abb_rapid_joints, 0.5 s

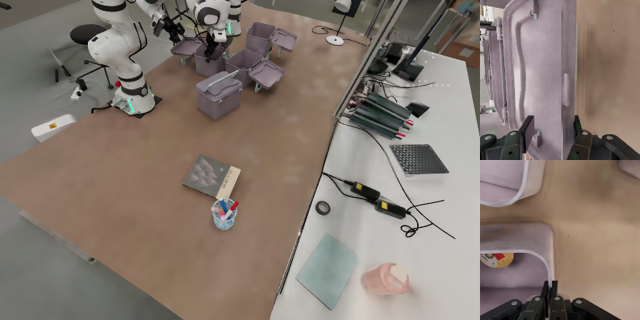R joints -5 10 67 -138 5 133 53, 169 -104 122, -26 -4 -97, 13 -99 0, 5. L joints -92 39 -32 -105 56 87 -66, -87 23 102, 81 9 -58, -57 -8 -82, 48. Camera 855 -1161 849, -21 55 -81, 89 45 8
T_ROB_R: MoveAbsJ [-4.5,10.0,66.5,-137.6,4.9,132.8,53.0], vmax, fine, tool0;
T_ROB_R: g_MoveTo 4.7;
T_ROB_L: MoveAbsJ [-92.4,38.6,-32.3,-105.4,55.8,87.2,-66.5], vmax, fine, tool0;
T_ROB_L: g_MoveTo 48.2;

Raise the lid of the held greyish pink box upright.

T_ROB_R: MoveAbsJ [-3.0,12.0,65.2,-137.4,2.6,134.0,54.5], vmax, fine, tool0;
T_ROB_R: g_MoveTo 0.0;
T_ROB_L: MoveAbsJ [-69.0,-0.1,-39.5,-127.4,30.5,114.5,-39.9], vmax, fine, tool0;
T_ROB_L: g_MoveTo 42.3;
